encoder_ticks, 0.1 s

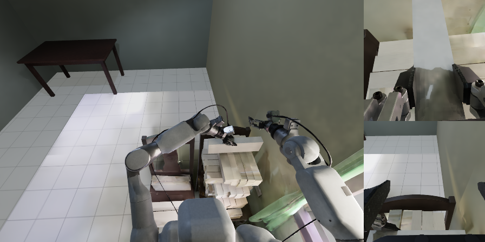R joints -36 -59 27 105 153 -35 7, 498 -350 889, 90 0 -44, 0 -100 -1, 100. L joints -59 -82 72 -69 -95 37 41, 487 -272 685, 1 -74 -67, -100 0 -1, 36. Camera -47 55 1485, 67 -1 -74, -4 -100 -2
1635,1382,2360,3244,3794,1655,2126,100,1374,1111,2866,1263,967,2472,2514,36

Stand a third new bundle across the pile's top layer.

1635,1382,2360,3244,3794,1655,2126,100,1375,1109,2895,1248,948,2453,2502,50
